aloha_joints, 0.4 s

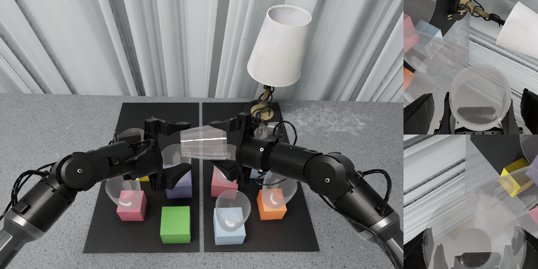R joints 28 77 -76 35 36 78, 312 -23 264, 55 74 -38, -53 -4 -84, 74. L joints -28 75 -71 -47 31 -69, 297 44 267, 59 -73 -34, 53 4 85, 87. Camera -22 4 699, 63 1 -77, 1 -100 0
[-0.490, 1.300, -1.235, -0.813, 0.546, -1.200, 0.87, 0.484, 1.348, -1.334, 0.610, 0.629, 1.357, 0.74]

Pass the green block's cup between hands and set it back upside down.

[-0.516, 1.344, -1.250, -0.800, 0.488, -1.209, 0.71, 0.484, 1.348, -1.334, 0.610, 0.629, 1.356, 0.68]
